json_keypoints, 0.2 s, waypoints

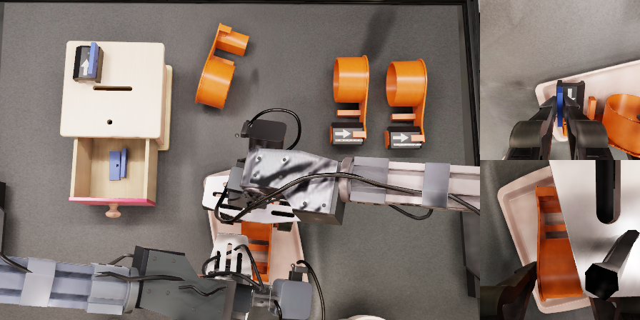R 29 -35 74, -18 -5 -98, 14 99 -7, 48. L -67 9 56, 0 -9 -100, 100 -8 1, 6. Camera 0 3 833, 16 -2 -99, 0 -100 2
{"right": {"points": [50.6, -29.2, 191.9, 23.9, -68.4, 76.6, 33.2, -1.6, 71.6]}, "left": {"points": [-66.9, 19.3, 175.1, -54.1, 7.4, 55.7, -80.0, 9.6, 55.5]}}

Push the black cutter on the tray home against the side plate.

{"right": {"points": [50.7, -29.2, 192.0, 27.0, -46.7, 75.0, 30.3, -23.2, 73.3]}, "left": {"points": [-66.4, 14.2, 175.4, -56.3, 3.0, 55.9, -76.2, 4.6, 55.7]}}
